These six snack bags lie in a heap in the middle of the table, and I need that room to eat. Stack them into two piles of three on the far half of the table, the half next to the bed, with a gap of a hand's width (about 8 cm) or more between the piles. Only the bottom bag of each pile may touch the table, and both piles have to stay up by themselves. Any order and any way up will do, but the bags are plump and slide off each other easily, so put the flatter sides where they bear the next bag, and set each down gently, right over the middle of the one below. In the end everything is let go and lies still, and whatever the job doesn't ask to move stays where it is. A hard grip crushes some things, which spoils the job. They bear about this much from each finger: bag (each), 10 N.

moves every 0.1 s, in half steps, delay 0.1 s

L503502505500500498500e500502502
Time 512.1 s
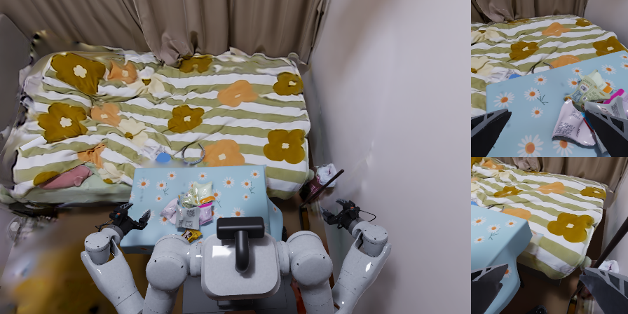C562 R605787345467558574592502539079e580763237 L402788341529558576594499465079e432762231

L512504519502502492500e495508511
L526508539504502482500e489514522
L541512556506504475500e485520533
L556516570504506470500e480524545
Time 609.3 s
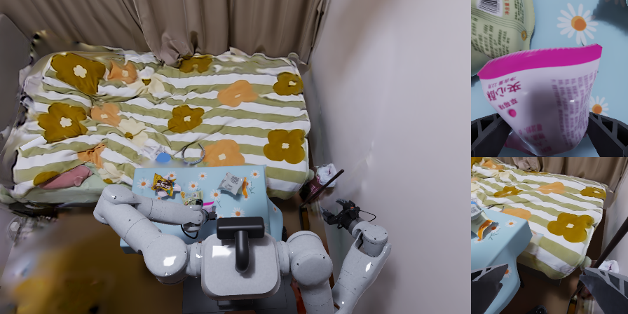C562 R605787345467558574592502539079e580763237 L468837346512595530599487502064e400722322

L503470497
L503470497
L503468497
L502468498
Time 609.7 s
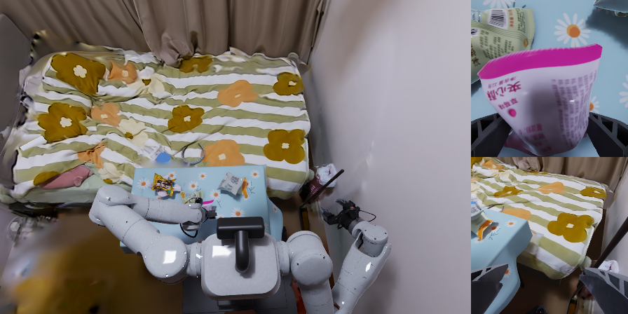C562 R605787345467558574592502539079e580763237 L467831345512595530599487502064e398719320

L504468499
L504468499
L504468499
L504472499
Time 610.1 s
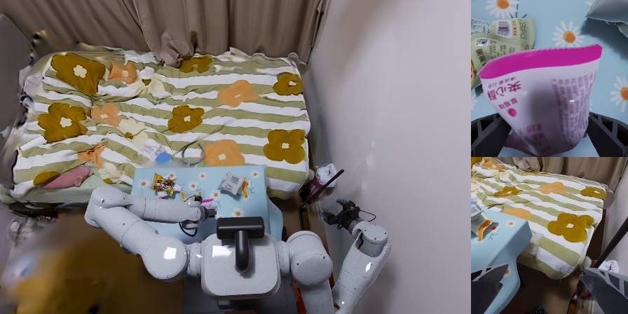C562 R605787345467558574592502539079e580763237 L467825345512595530599487502064e396716318

L504484499
L502494498
hold
L503498497
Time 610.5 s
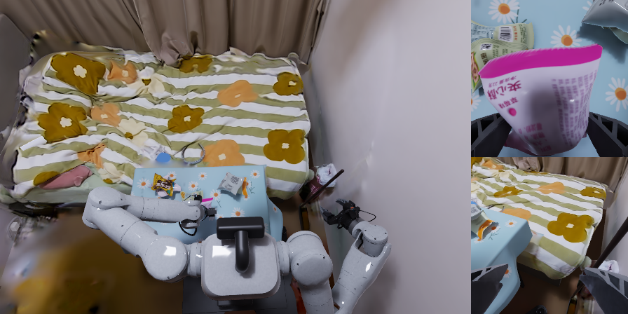C562 R605787345467558574592502539079e580763237 L468823345512595530599486502063e396715317

L503498497
hold
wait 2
L494500511502500500500e500496500
L473498537506502501500e493486492
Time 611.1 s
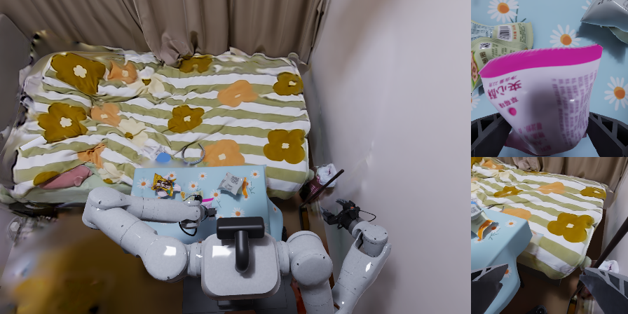C562 R605787345467558574592502539079e580763237 L468823345513595530599486502063e395714316

L445496574510502502500e486474479
L412490604514502503500e479464467
L387480616514500501500e477458456
L365470614510498500500e475458447
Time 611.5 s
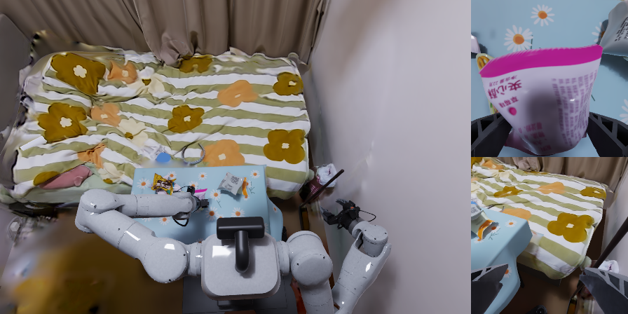C562 R605787345467558574592502539079e580763237 L454821362514592536599486497063e392708310

L353460603509496498500e476464442
L352452586506492493500e477472438
L360450561502490490500e481482438
L376450541501490488500e484492443
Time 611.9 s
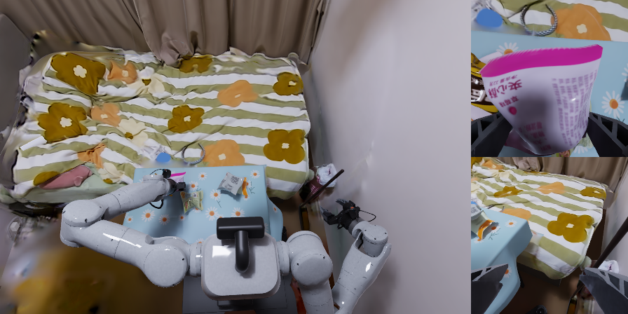C562 R605787345467558574592502539079e580763237 L427813378519590538598480499063e387703299

L399458523501490488500e488498452
L425468514501490488500e491502465
L456480507500492492500e494502480
L479490504e498502491
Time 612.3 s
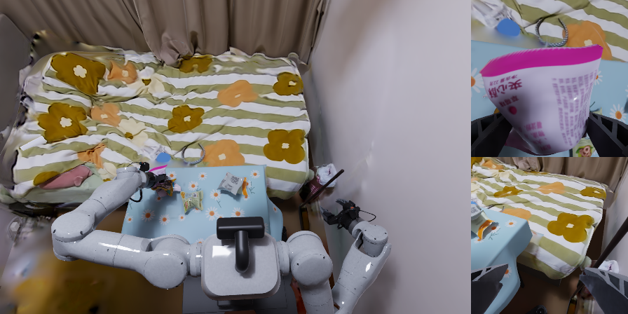C562 R605787345467558574592502539079e580763237 L412806381524589539596472505063e385702292

L496498501
hold
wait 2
L498512502
L498522502
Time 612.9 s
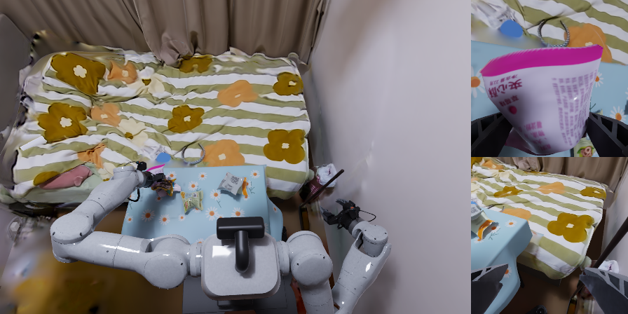C562 R605787345467558574592502539079e580763237 L411806382524589540596471506063e385702292

L498524500500500502500
L498522500
L498522502
L498522502502500502500
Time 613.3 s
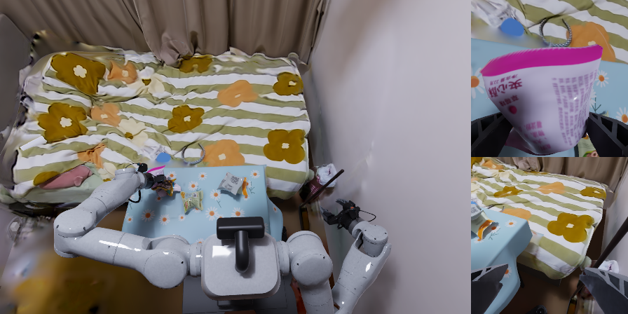C562 R605787345467558574592502539079e580763237 L411811382524589540596472506063e386702295

L498518500
L500516498
L500514500
L500512502
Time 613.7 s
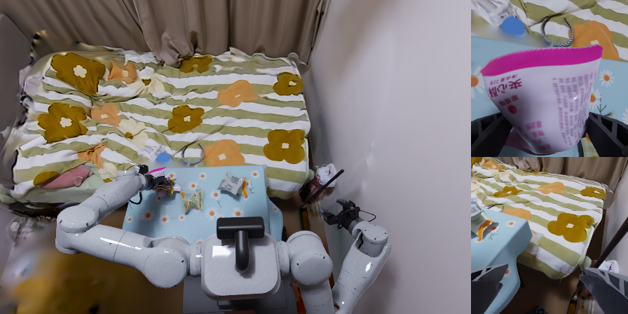C562 R605787345467558574592502539079e580763237 L411814381523589540596473505063e387702297

L500512502
L500510502
L500510500500500502500
L500508500
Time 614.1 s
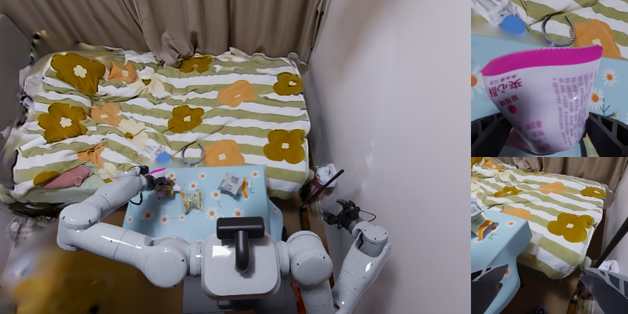C562 R605787345467558574592502539079e580763237 L411817382522589540596473505063e387703299

L502506500
L502508502
L500508502
L500508500
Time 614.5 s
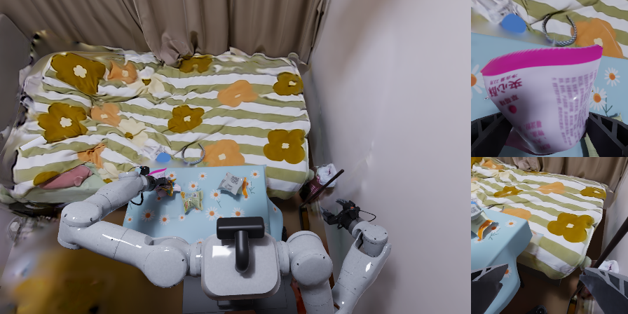C562 R605787345467558574592502539079e580763237 L411818382522589540596474505063e388703301

L500508502
L500508502
L500508502
L500508500
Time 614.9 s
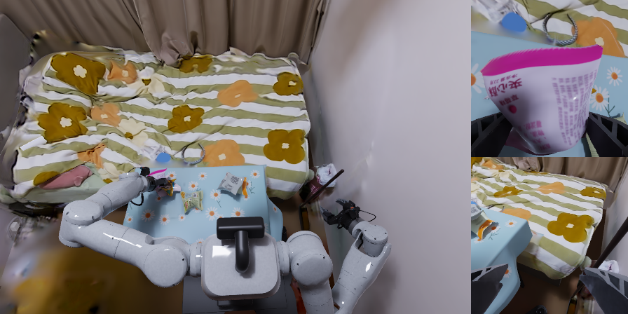C562 R605787345467558574592502539079e580763237 L411820382522589540596474505063e388703302

L500508500
L500506500
hold
hold
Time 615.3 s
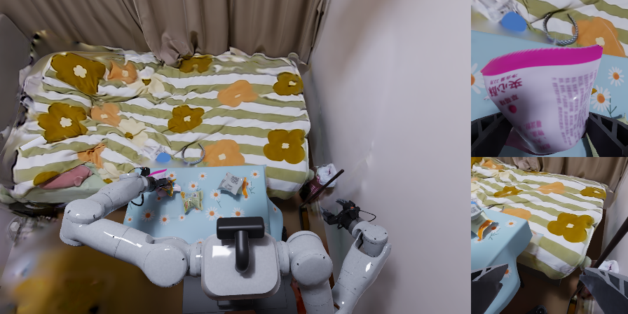C562 R605787345467558574592502539079e580763237 L411821382522589540596474505063e388703303

hold
L500502498500500502516
L500500498500500502516
L502500498500500500510
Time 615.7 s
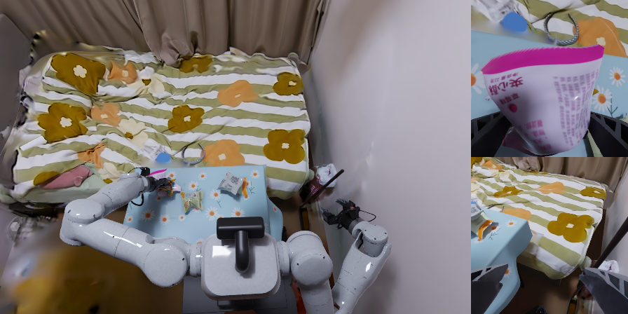C562 R605787345467558574592502539079e580763237 L410821382521589540597475505077e388703303

hold
hold
hold
hold
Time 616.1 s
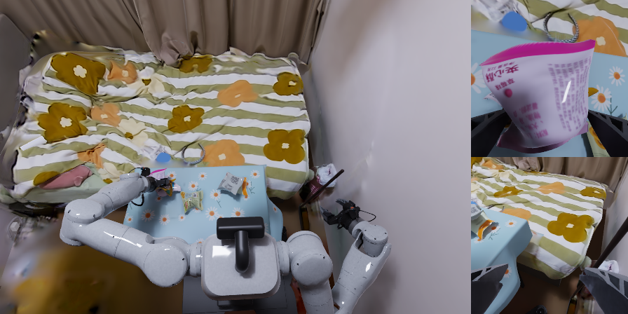C562 R605787345467558574592502539079e580763237 L411821382521589540597474505078e388703303

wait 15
L498500502
L493500503
L493502503
L496502501
hold
hold
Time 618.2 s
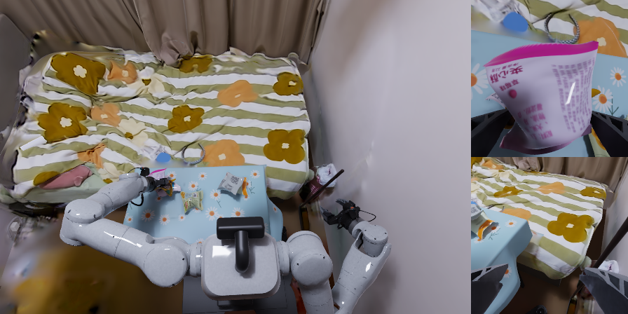C562 R605787345467558574592502539079e580763237 L410821382521589541596474506078e388703302

hold
L496488499
L495476497
L494470499
L494472499
L495472495
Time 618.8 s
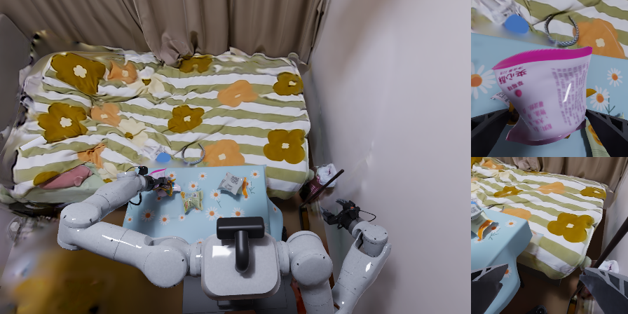C562 R605787345467558574592502539079e580763237 L408816381521589540596474506078e387703298

L498470491
L500470492
L502470492
L500470492
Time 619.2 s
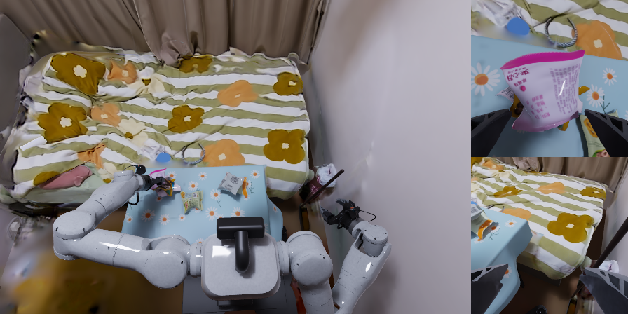C562 R605787345467558574592502539079e580763237 L408811379521589540597475506078e385704291

L502470492
L501480496
L506482493
L505482485
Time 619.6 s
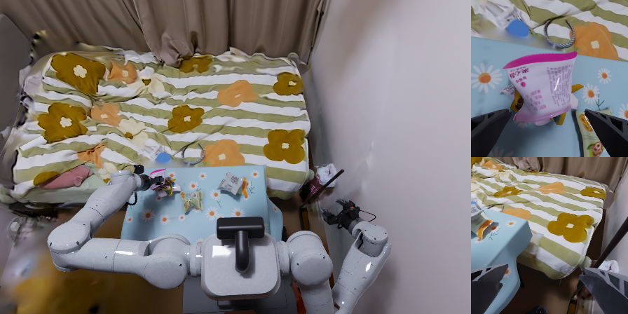C562 R605787345467558574592502539079e580763237 L407807377521589540597475506078e384710282

L510476484
L511472486e508590434
L512468490505498497500
L507472487
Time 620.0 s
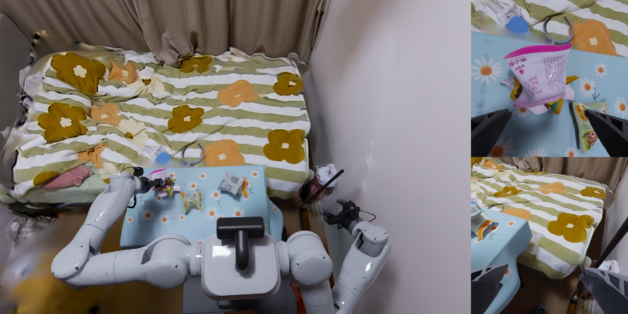C562 R605787345467558574592502539079e580763237 L409802373521589540597475506078e384723272

L507480485
L504488493e501494488
L502496498e496484499
hold
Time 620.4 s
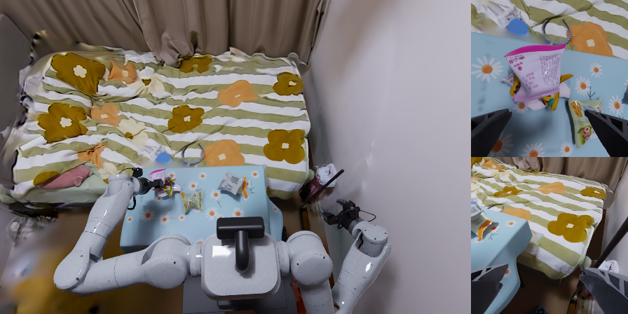C562 R605787345467558574592502539079e580763237 L409800371521589541597475506078e385726268

hold
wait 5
L498504498500502502500e500500500
L493512492498506510500e500494502
L487524483495512521500e497488505
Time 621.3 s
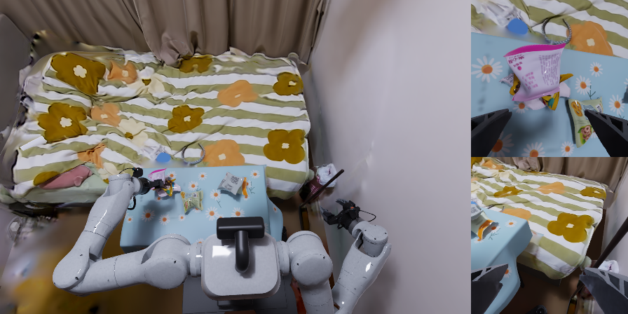C562 R605787345467558574592502539079e580763237 L409800371519590540597477505078e385724269

L483534474494518529500e496480509
L482540469494522538500e495474513
L483542468493528543500e494472519
L488540469492536545500e494470525
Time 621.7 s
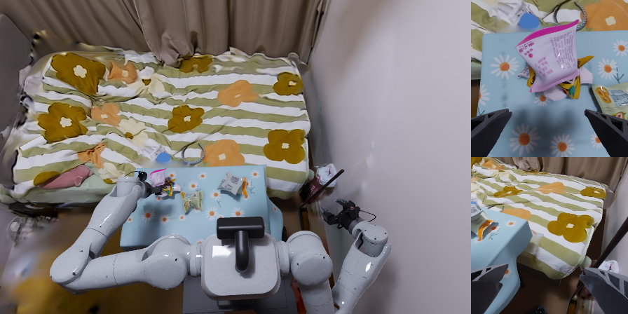C562 R605787345467558574592502539079e580763237 L404807366500594535599504490078e384720272

L494538470494542546500e496470530
L506534475496548544500e497472534
L523532478499552543500e500474539
L541528482502556537500e501480543
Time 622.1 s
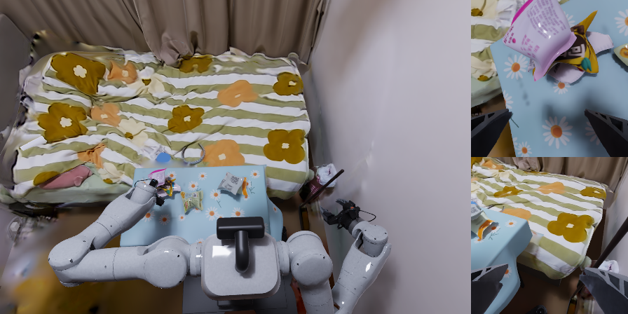C562 R605787345467558574592502539079e580763237 L404813363480590538584535459078e383714279

L562526481503558531500e502484546
L576522482505558526500e504490548
L595522480506560520500e506496548
L604518474506556511500e508502547
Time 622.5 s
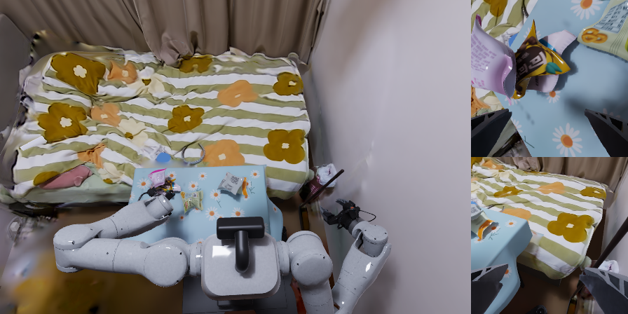C562 R605787345467558574592502539079e580763237 L419817361481584551551553432078e384712288

L610516467505552505500e509504543
L606510466506548501500e510508539
L596508464506540499500e509510533
L581504467505532497500e509512526
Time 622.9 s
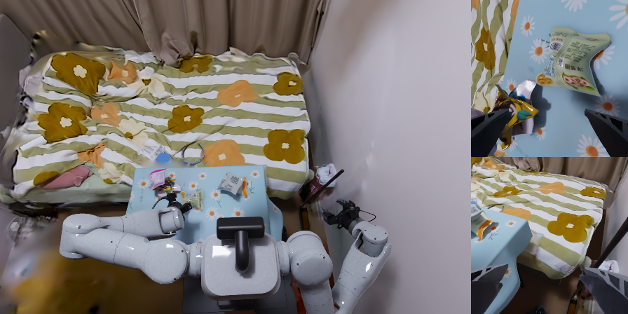C562 R605787345467558574592502539079e580763237 L440818355498580560524558422078e386713295

L562504470503524497500e506508520
L537502481500514498500e504506511
L514502491e501504504
hold
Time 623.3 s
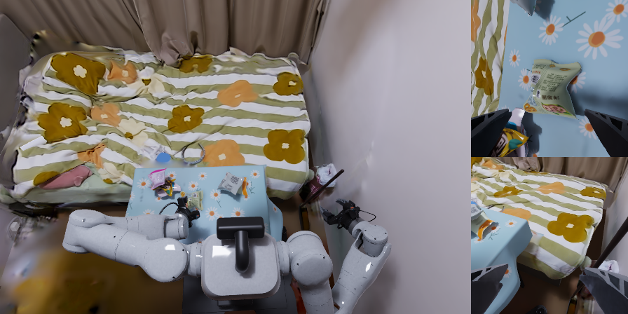C562 R605787345467558574592502539079e580763237 L449819351507580560517558420078e387714299

hold
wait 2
L500508508
L501518515
L499526516
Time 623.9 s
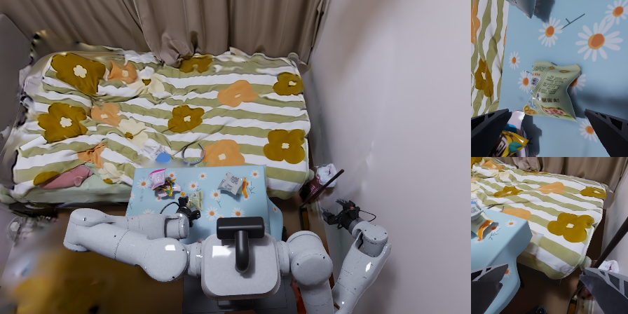C562 R605787345467558574592502539079e580763237 L449820353507580560516559421078e388715301

L499528516
L498526518502498500500
L498524518
L499526516
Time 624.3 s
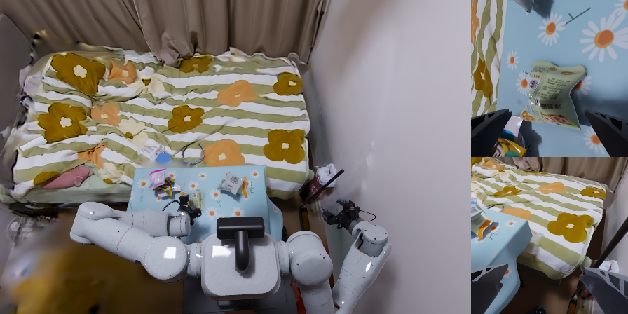C562 R605787345467558574592502539079e580763237 L449825356507579561516559421078e390717306

L498526518
L497516512
L498514510
L499516512
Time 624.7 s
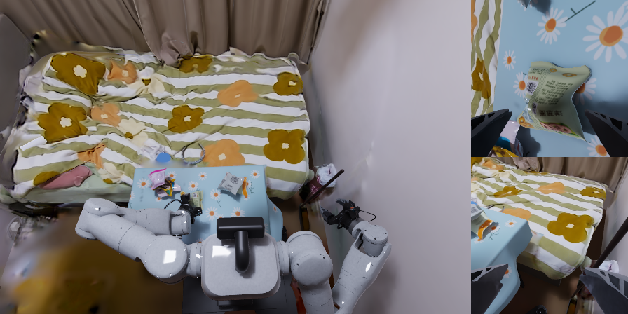C562 R605787345467558574592502539079e580763237 L449829359507579561516559421078e392719310

L499518514
L497516512
L498514510
L498514510
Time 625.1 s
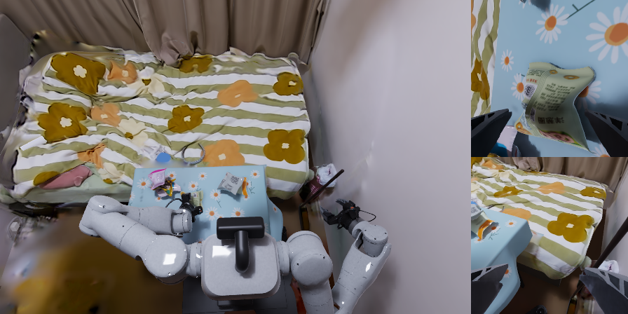C562 R605787345467558574592502539079e580763237 L450832361507579561516559421078e393721312

L498510508
L498510508
L498510508
L498510508
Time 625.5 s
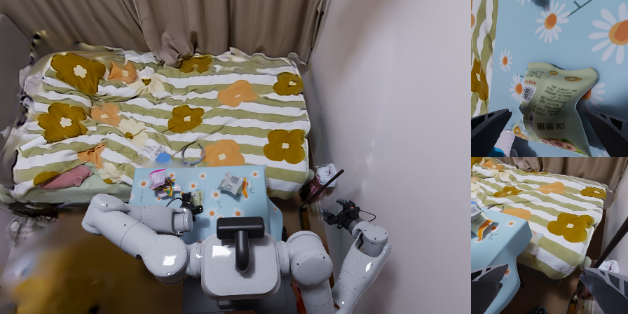C562 R605787345467558574592502539079e580763237 L450833363507579561516559421078e395722314

L497508505
L497508505
L499508506
L499508506
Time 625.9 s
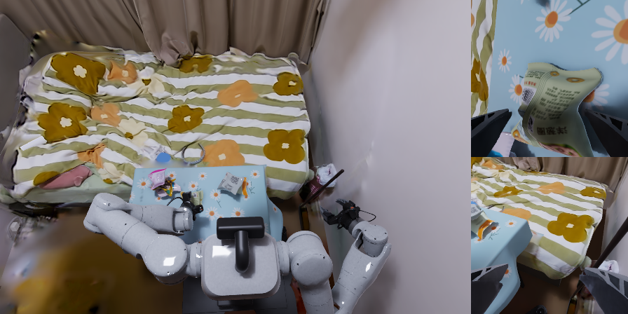C562 R605787345467558574592502539079e580763237 L450835364507579561516559421078e395723315

L499508506
L497510505
L499510504
L497508503
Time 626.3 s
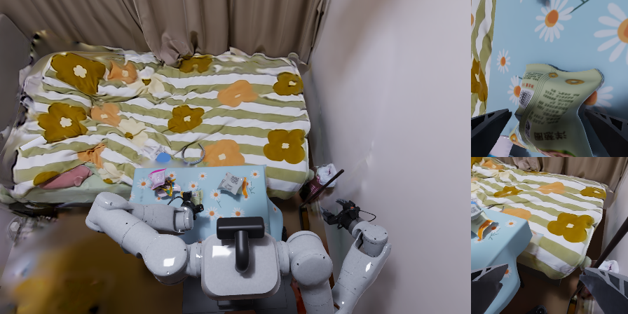C562 R605787345467558574592502539079e580763237 L450836365507579561516559421078e396723316

L499508506
L497508505
L497506503
L498504502500500500495
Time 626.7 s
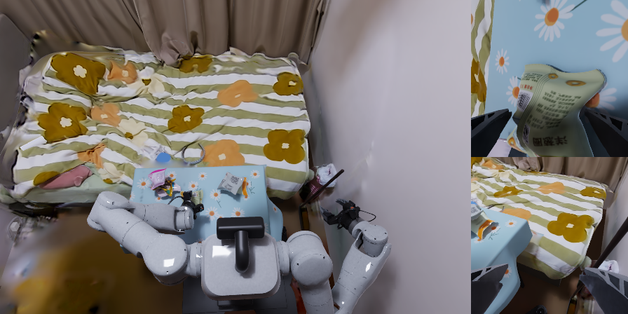C562 R605787345467558574592502539079e580763237 L450837366507579561516559421078e397724317

L498502500500500500495
L498502500500500500493
L498502500500500500493
L498502500500500500493
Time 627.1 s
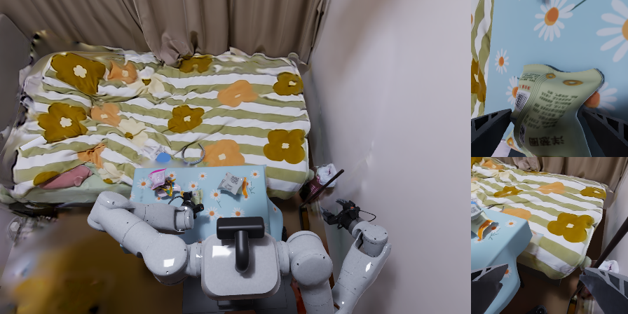C562 R605787345467558574592502539079e580763237 L450837366507579561516559421070e397724317

L498500500500500500493
L498500500500500500493
L498500500500500500493
L498500500500500500493
